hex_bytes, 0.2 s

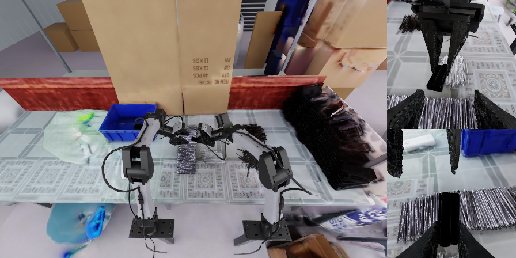R 19 712 521, -82 56 14, 18 2 98, 22. L -46 676 509, 87 50 -2, -2 -1 -100, 55. Camera 877, -1 76 65, 100 2 0

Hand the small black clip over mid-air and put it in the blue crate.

83C7FB82F8428027C8FFF800800800800800800663
